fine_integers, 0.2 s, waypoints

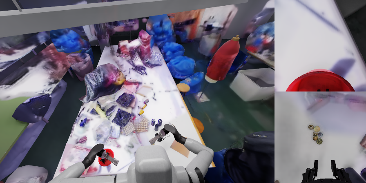R 365 -155 78, 9 20 -98, 87 46 17, 31. L 235 374 41, 1 0 -100, -88 47 -1, 13. Camera -42 59 1247, 70 -4 -72, -8 -100 -3
36458,-15531,7829,-15776,-26635,-3373,3075,23548,37369,4109,-16172,26881,-84,1278

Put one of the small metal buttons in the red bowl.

35871,-14096,5881,-13317,-28308,-1645,3110,23324,37418,2212,-16267,26849,-46,2564
